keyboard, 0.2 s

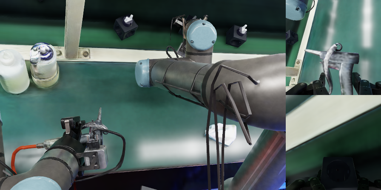R 408 826 579, 26 76 59, -91 0 41, 58. L 43 727 146, 26 81 53, 24 47 -85, 55. Camera 862, 25 91 33, 96 -27 0

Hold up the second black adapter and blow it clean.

R> f1 s1 x40 L> k6 l2 x41
